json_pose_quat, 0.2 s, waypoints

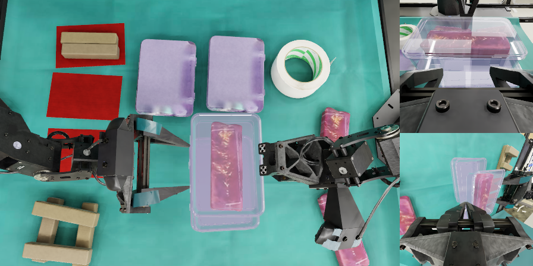R -72 -115 131, 0 55 -84, -1 84 55, 0. L -73 23 129, 0 -93 -38, -100 0 1, 65. Camera -134 10 680, 21 -3 -98, 0 -100 3
{"right": {"position": [-0.072, -0.115, 0.131], "rotation": [0.001, -0.005, 0.959, 0.285], "gripper": 0.000}, "left": {"position": [-0.073, 0.023, 0.129], "rotation": [0.395, 0.590, -0.585, 0.393], "gripper": 0.065}}

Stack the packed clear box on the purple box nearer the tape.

{"right": {"position": [-0.037, -0.118, 0.137], "rotation": [-0.001, 0.005, 0.955, 0.297]}, "left": {"position": [-0.038, 0.011, 0.142], "rotation": [0.402, 0.585, -0.582, 0.397]}}
